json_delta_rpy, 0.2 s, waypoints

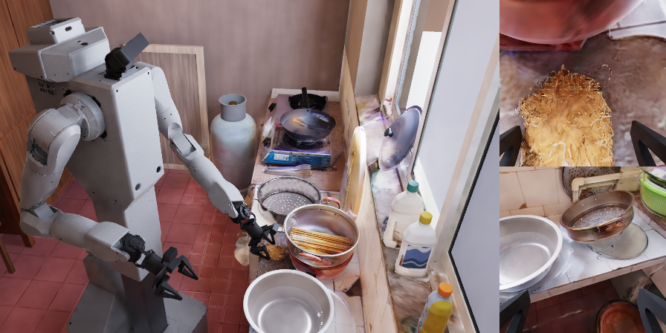R 451 -247 285, 93 1 -36, 2 -100 2, 89. L 517 239 38, 61 11 -78, 17 -99 0, 89. Base. Head 18 54. Camera 1036 -971 1358, -37 74 -56, 89 45 0

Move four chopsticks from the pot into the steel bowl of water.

{"right": {"position": {"x": 0.0, "y": 0.0, "z": 0.1}, "rotation": {"roll": 0.0, "pitch": -0.1, "yaw": 0.0}}, "left": {"position": {"x": -17.2, "y": 2.3, "z": 28.9}, "rotation": {"roll": 0.2, "pitch": 0.0, "yaw": 0.3}, "grip": 0.97}, "base": {"forward": -0.1, "left": 0.2, "turn_left": 0.0}}
